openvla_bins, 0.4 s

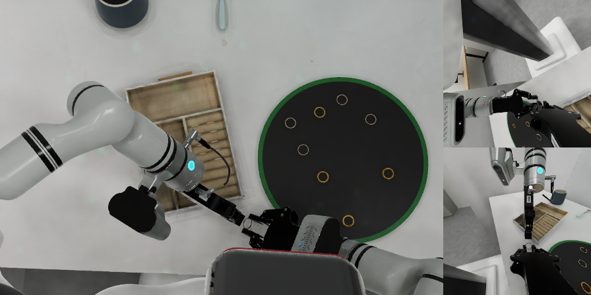R 52 126 1011, -65 -16 74, 43 -88 19, 18. L 19 108 995, 59 44 68, -65 -24 72, 10. Camera 1067, 0 -20 -98

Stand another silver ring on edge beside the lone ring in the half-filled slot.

126 130 127 127 127 128 56 132 131 132 122 131 120 42
